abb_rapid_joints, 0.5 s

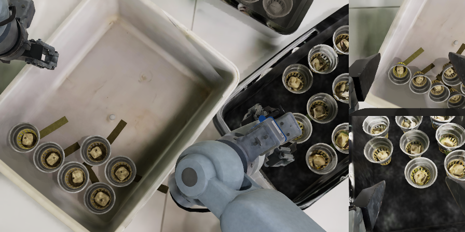R joints -30 52 -53 98 94 24 79, 430 -218 143, 52 -34 -78, -59 -81 -4, 71. L joints 35 -33 25 -111 -136 28 -79, 348 243 215, 4 1 -100, 25 -97 0, 77. Camera 191 -98 1189, 17 7 -98, 39 -92 0
T_ROB_R: MoveAbsJ [-29.9,51.6,-53.1,98.3,94.2,24.4,78.7], vmax, fine, tool0;
T_ROB_R: g_MoveTo 70.8;
T_ROB_L: MoveAbsJ [34.7,-33.0,24.9,-110.5,-136.5,28.4,-78.5], vmax, fine, tool0;
T_ROB_L: g_MoveTo 76.8;

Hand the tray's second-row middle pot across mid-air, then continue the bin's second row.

T_ROB_R: MoveAbsJ [-33.0,54.7,-55.8,90.7,85.8,27.2,77.1], vmax, fine, tool0;
T_ROB_R: g_MoveTo 72.0;
T_ROB_L: g_MoveTo 76.1;
